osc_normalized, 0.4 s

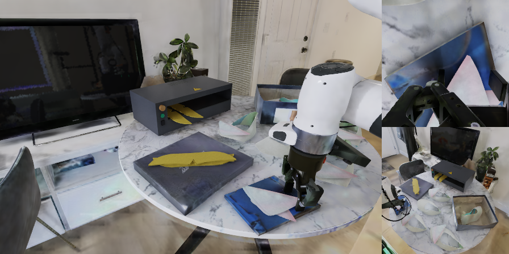R 285 162 22, 0 0 -100, -79 61 0, 61. Camera 144 627 445, 69 -56 -45, -64 -77 -2

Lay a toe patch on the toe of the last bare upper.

[0.004, -0.003, -0.002, -0.004, 0.007, 0.006, 0.45]
